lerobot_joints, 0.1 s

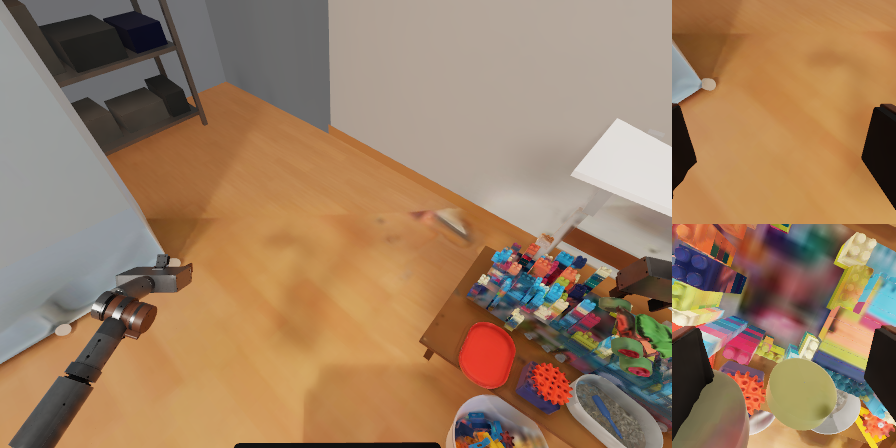R joints -106 50 141 -104 45 109 2, 506 -684 584, 16 -5 -99, -32 -95 -1, 71. L joints -81 -91 91 -101 15 45 -20, 661 458 488, 74 2 -67, 1 -100 -1, 72. Torso joints 310. Base. Camera 155 -1 1254, 66 0 -75, 0 -100 0
{"right_j1.pos": -106.1, "right_j2.pos": 50.1, "right_j3.pos": 141.2, "right_j4.pos": -103.7, "right_j5.pos": 45.0, "right_j6.pos": 108.8, "right_j7.pos": 2.5, "right_grip.pos": 99, "left_j1.pos": -80.9, "left_j2.pos": -91.1, "left_j3.pos": 91.5, "left_j4.pos": -100.6, "left_j5.pos": 15.0, "left_j6.pos": 45.1, "left_j7.pos": -20.1, "left_grip.pos": 100, "t1.pos": 309.9, "forward.pos": 0.0, "left.pos": 0.0, "turn_left.pos": 0.0}

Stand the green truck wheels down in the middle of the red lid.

{"right_j1.pos": -105.3, "right_j2.pos": 52.5, "right_j3.pos": 142.7, "right_j4.pos": -111.6, "right_j5.pos": 43.6, "right_j6.pos": 115.9, "right_j7.pos": 11.3, "right_grip.pos": 70, "left_j1.pos": -80.9, "left_j2.pos": -91.1, "left_j3.pos": 91.5, "left_j4.pos": -100.6, "left_j5.pos": 15.0, "left_j6.pos": 45.1, "left_j7.pos": -20.1, "left_grip.pos": 100, "t1.pos": 309.9, "forward.pos": 0.0, "left.pos": 0.0, "turn_left.pos": 0.0}
